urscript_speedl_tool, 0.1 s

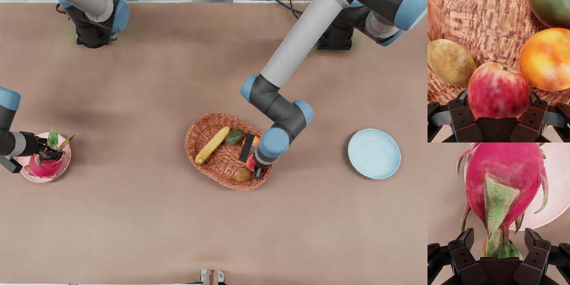R -594 981 277, 15 97 21, -81 0 58, 70. L 161 1027 224, 0 100 0, 34 0 94, 67. Camera 1084, -1 96 29, 100 1 0

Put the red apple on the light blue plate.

speedl(in_tool([0.000, -0.003, -0.129, 0.00, 0.00, 0.00]), a=5) # right
rq_move(44) # right
speedl(in_tool([-0.004, 0.000, -0.135, 0.00, 0.00, 0.00]), a=5) # left
rq_move(175) # left
